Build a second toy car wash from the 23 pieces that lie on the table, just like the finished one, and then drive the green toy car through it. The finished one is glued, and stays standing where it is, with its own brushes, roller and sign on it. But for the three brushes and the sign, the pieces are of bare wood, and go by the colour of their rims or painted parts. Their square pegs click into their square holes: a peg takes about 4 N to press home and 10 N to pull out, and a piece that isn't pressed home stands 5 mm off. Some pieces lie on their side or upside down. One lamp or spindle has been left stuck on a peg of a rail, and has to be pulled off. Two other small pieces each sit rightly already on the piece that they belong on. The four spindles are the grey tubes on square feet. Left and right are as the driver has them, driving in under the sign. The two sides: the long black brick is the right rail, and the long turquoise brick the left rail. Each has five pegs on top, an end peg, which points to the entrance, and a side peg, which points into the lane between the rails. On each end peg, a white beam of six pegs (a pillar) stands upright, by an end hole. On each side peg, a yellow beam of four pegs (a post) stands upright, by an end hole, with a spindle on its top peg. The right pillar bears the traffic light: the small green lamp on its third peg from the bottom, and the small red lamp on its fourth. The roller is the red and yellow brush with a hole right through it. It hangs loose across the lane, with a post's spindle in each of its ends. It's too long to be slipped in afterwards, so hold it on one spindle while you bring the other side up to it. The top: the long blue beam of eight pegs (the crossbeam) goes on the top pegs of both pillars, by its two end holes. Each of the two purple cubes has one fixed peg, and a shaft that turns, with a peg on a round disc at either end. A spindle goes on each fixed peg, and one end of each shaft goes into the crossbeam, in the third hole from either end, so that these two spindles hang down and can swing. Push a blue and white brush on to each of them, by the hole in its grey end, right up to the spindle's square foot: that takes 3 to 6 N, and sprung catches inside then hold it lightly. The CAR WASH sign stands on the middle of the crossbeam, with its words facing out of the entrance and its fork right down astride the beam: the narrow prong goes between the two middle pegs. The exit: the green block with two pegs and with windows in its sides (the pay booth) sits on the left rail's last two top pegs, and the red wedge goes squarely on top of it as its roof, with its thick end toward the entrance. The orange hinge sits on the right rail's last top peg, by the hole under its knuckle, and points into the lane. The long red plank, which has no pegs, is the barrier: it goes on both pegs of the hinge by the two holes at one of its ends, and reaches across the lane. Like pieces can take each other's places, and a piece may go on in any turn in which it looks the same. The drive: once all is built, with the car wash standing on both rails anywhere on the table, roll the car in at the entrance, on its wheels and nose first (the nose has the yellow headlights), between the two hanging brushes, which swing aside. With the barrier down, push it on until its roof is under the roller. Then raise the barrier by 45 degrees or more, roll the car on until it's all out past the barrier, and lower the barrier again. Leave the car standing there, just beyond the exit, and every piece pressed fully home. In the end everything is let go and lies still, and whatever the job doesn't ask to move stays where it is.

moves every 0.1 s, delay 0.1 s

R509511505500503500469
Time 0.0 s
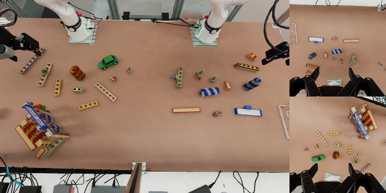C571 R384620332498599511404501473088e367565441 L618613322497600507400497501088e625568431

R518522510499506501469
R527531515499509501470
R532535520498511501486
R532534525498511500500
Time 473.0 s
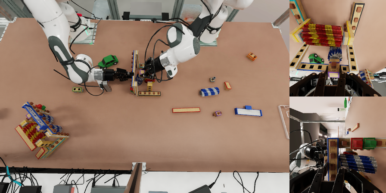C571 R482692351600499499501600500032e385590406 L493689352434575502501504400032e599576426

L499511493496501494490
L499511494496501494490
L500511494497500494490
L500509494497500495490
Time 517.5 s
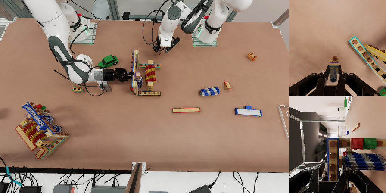C571 R483692351600500500500600500054e385590406 L522716416487598515430502429030e602567447

L474519503502503505490
L476517502502502505490
L478515500502501505490
L479514499502501505490
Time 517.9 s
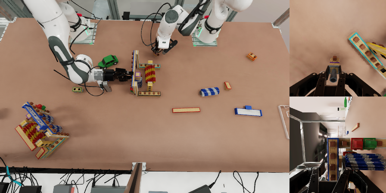C571 R483692351600500500500600500054e385590406 L521721418487598515428502430030e598570444

L480513499502500505490
L480511499502500504490
L481510499502500504490
L481509498502500504490
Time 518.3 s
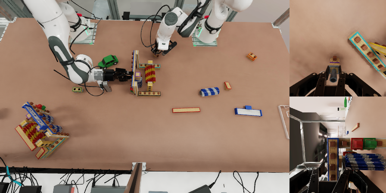C571 R483692351600500500500600500054e385590406 L521724418487598516428502431030e596571442

L481508498502500505490
L481509498502500505490
L481507498502500504490
L482506498502500504490
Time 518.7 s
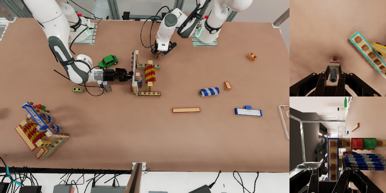C571 R483692351600500500500600500054e385590406 L521725418487598516428502431030e595571441

L482505498502500504490
L482505498502500504490
L482505498502500504490
L482505498502500504490
L484505498501500504490
L489505499
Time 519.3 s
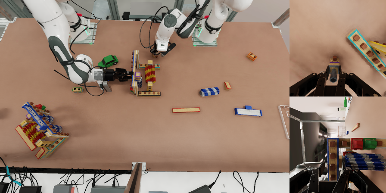C571 R483692351600500500500600500054e385590406 L517725417485597517428500431031e595572440

L494505500
L498505501
L498505502
L498505502
L498505502501499500526
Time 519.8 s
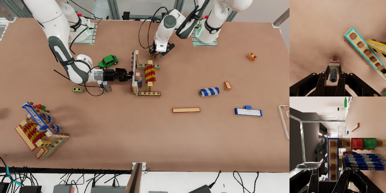C571 R483692351600500500500600500054e385590406 L516725417484597517428500431031e594573439

L499505502501499500526
L499505502501499500526
L499504501501499500520
L499501499500500500507
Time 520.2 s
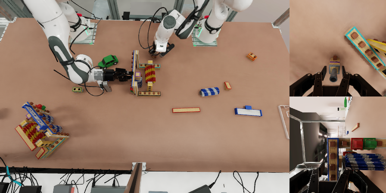C571 R483692351600500500500600500054e385590406 L516727418484597517428501431057e593573438

L499497498
L500495498
L502495499
L503496499
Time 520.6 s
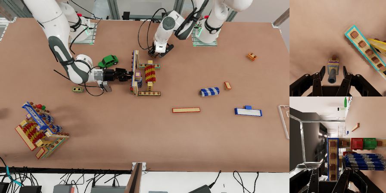C571 R483692351600500500500600500054e385590406 L515727417484597517428500430057e592574438

L503496500
L503496500
L503496500
L506480498
L509465495
L522453485501496495500
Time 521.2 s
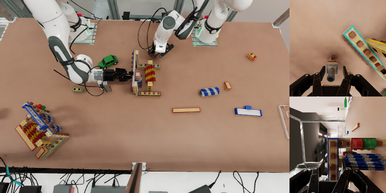C571 R483692351600500500500600500054e385590406 L515724416483597517428499430057e595572440

L534446475501491491500
L543457466500489488521
L545470463499488487521
L543484464499488487521
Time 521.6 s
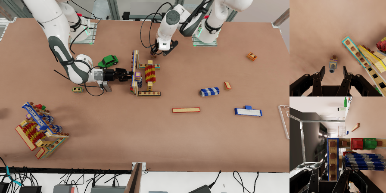C571 R483692351600500500500600500054e385590406 L522710407488598517434505425070e603568445

L532496475499491489508
L530501475499491489500
L530502473499490489500
L533501467499489488500
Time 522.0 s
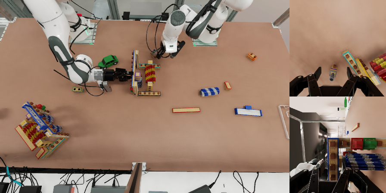C571 R483692351600500500500600500054e385590406 L533708399496599515442510419078e607566446

L526500472500491490500
L527500470499491490500
L528501468499490489500
L532502464498489488500
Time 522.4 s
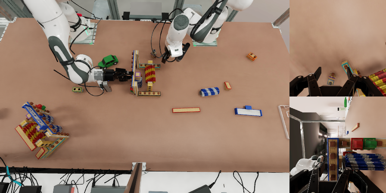C571 R483692351600500500500600500054e385590406 L542707390502599514450513414078e608566444

L525503471499491490500
L526504469499491489500
L529506468499490488500
L533507463498489487500
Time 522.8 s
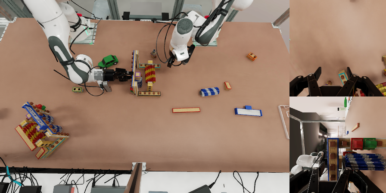C571 R483692351600500500500600500054e385590406 L549706384507599514458515411078e609567443

L525508469498491489500
L527508468498491489500
L529507467498490488500
L534507463497489487500
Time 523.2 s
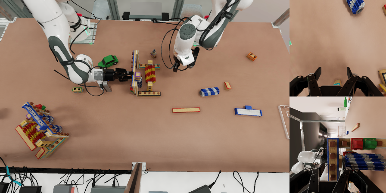C571 R483692351600500500500600500054e385590406 L557707376514598513467517407078e609567440

L527506469498491489500
L529507468497491489500
L531507467497491488500
L536507464496490487500
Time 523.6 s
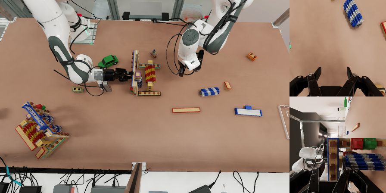C571 R483692351600500500500600500054e385590406 L566707368520597512476517404078e609568437

L529506470497491489500
L530506469497491489500
L533506467496490488500
L538506463495490487500
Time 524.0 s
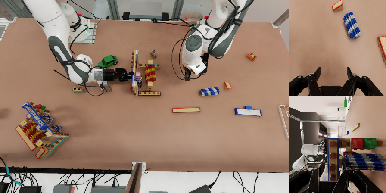C571 R483692351600500500500600500054e385590406 L575706361526596511485515402078e609569434

L531506469496492489500
L532507469496491489500
L535507469495491488500
L540507465494490487500
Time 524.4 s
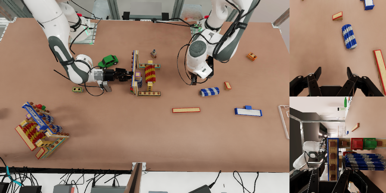C571 R483692351600500500500600500054e385590406 L584707354532594510494512401078e609570431

L532507471495492489500
L534508470495491489500
L535510470495491488500
L537510469494491487500
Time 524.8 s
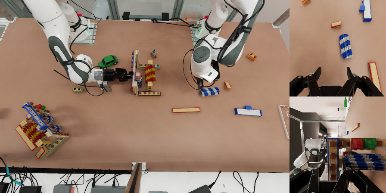C571 R483692351600500500500600500054e385590406 L593707347538592509503508400078e609572428

L531510473495492488500
L527513476496493489500
L524514478496494490500
L522514480496495491500
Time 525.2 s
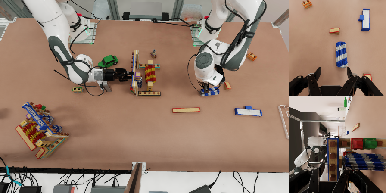C571 R483692351600500500500600500054e385590406 L600709342543590508510505401078e608574424

L520513481496496491500
L516511483496497493500
L513511486497498494500
L512512488497499495500
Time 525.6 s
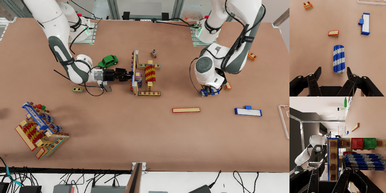C571 R483692351600500500500600500054e385590406 L604711340546588509513503401078e607575422

L511513489497499495500
L511515489497499495500
L511516489497500496500
L509515489497500496500
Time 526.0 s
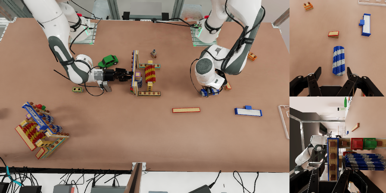C571 R483692351600500500500600500054e385590406 L606713340547588509514503401078e607576421

L508512489497500496500
L507510489497500496500
L506508489497500496500
L506507489497500497500
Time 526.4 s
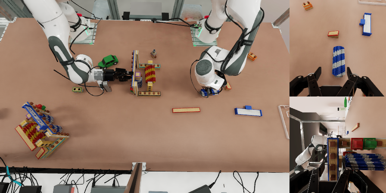C571 R483692351600500500500600500054e385590406 L606714340547588510514504401078e607577419

L506507489496500497500
L505507490497500497500
L503506493
L500503496
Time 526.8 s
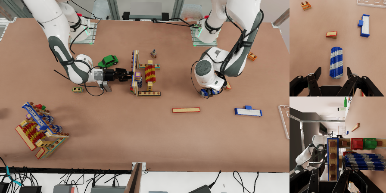C571 R483692351600500500500600500054e385590406 L608716338549587507514500401078e606578418

L499501498
L499498500
L499497501
L500497502
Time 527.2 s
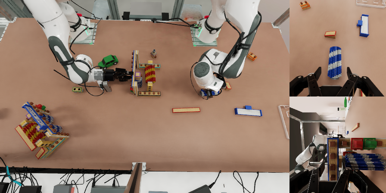C571 R483692351600500500500600500054e385590406 L608717337550587507514500401078e605578417

L500497502
L501498502
L501498502
L501498502
L500498503
L500498503
L500498503
L500498503
L500498503
L500499503
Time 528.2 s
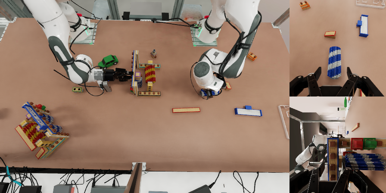C571 R483692351600500500500600500054e385590406 L608716337550587506514499401078e605578418

L501500503
L501500504
L501500503
L500500502
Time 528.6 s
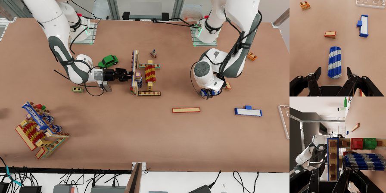C571 R483692351600500500500600500054e385590406 L608716337550587507514500401078e605578418

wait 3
L504509500
L508517500
L512525500
L514530497
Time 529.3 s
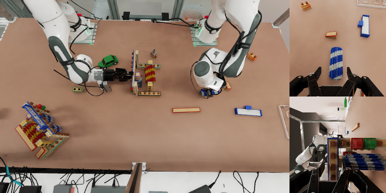C571 R483692351600500500500600500054e385590406 L609717339550586508514501401078e605578417

L512527494
L511527493
L509525492
L509523492
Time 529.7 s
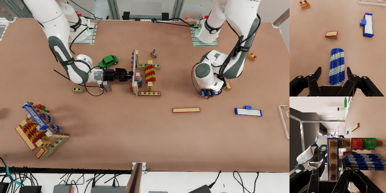C571 R483692351600500500500600500054e385590406 L612723340550586508514501401078e605580416

L506519492
L506518493
L506517493
L506518493
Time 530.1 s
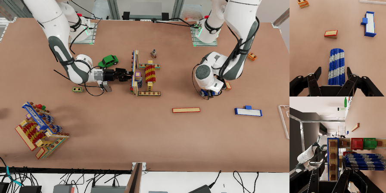C571 R483692351600500500500600500054e385590406 L614725340550586508514501401078e605581414

L506517493
L506518493
L507518492
L506516492
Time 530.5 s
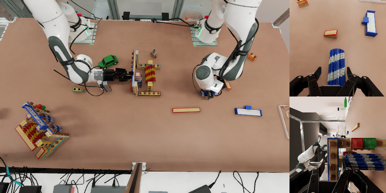C571 R483692351600500500500600500054e385590406 L615727340550586508513501401078e605582413

L504514492
L503512493
L502510492
L502510492
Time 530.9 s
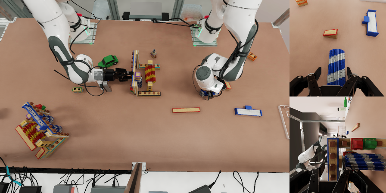C571 R483692351600500500500600500054e385590406 L615728340550586508514501401078e604582412

L502510492
L502509493
L502507495
L501504496
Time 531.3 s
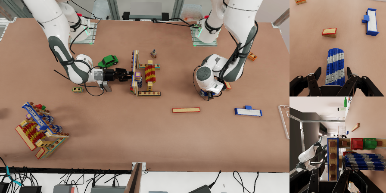C571 R483692351600500500500600500054e385590406 L616731339549587507514500401078e604583411

L500501496
L499498496
L499498497
L499498499
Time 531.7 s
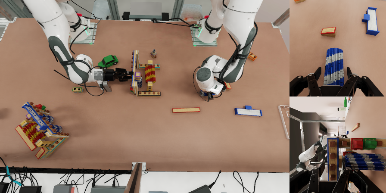C571 R483692351600500500500600500054e385590406 L616731338549587506514500401078e604584411

hold
hold
hold
hold
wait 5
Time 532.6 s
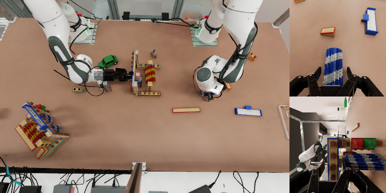C571 R483692351600500500500600500054e385590406 L616731338549587507514500401078e604584411

hold
hold
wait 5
L500500500500500500460
L500500500500500500460
